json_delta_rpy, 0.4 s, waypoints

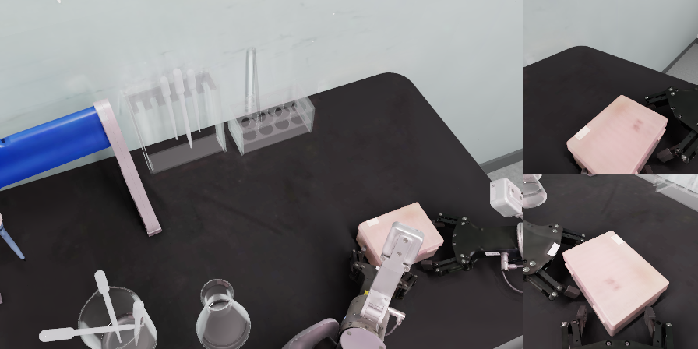R 449 -324 30, 47 73 -50, 84 -54 0, 71. L 445 -232 28, 62 -60 -50, -70 -72 0, 70. Camera 183 73 796, 53 -18 -83, -32 -95 0

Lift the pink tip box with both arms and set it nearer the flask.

{"right": {"position": {"x": 0.1, "y": 0.2, "z": -0.5}, "rotation": {"roll": -0.1, "pitch": -0.1, "yaw": -0.3}, "grip": 0.62}, "left": {"position": {"x": 0.0, "y": -0.4, "z": -0.3}, "rotation": {"roll": -0.1, "pitch": 0.3, "yaw": -0.2}, "grip": 0.69}}
